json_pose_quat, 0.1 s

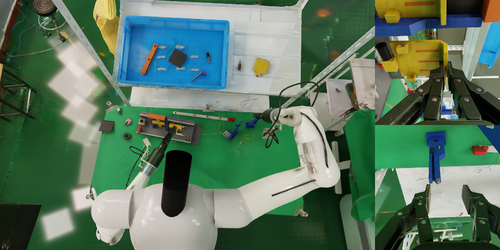R 446 -440 206, 32 3 -95, 6 100 5, 43. L 399 21 146, 86 -51 0, -1 0 100, 5. Camera 40 -42 1347, 30 -1 -95, -1 -100 1
{"right": {"position": [0.446, -0.440, 0.206], "rotation": [0.164, 0.031, 0.986, 0.021], "gripper": 0.043}, "left": {"position": [0.399, 0.021, 0.146], "rotation": [0.615, 0.614, 0.348, 0.352], "gripper": 0.005}}

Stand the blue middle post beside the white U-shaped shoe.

{"right": {"position": [0.451, -0.454, 0.204], "rotation": [0.176, -0.011, 0.984, 0.004], "gripper": 0.044}, "left": {"position": [0.404, 0.023, 0.148], "rotation": [0.618, 0.612, 0.345, 0.353], "gripper": 0.000}}
